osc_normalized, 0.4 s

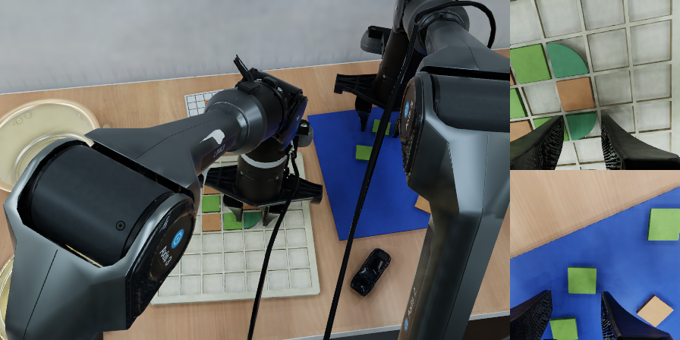R 403 -251 28, -2 1 -100, -38 -92 -1, 44. L 278 -39 22, -7 8 -99, -23 -97 -7, 33. Camera -31 -5 655, 51 -6 -86, -11 -99 0

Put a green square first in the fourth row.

[0.027, -0.025, -0.053, -0.001, -0.002, 0.008, 0.09, 0.005, 0.004, 0.000, 0.002, 0.002, 0.000, 0.36]
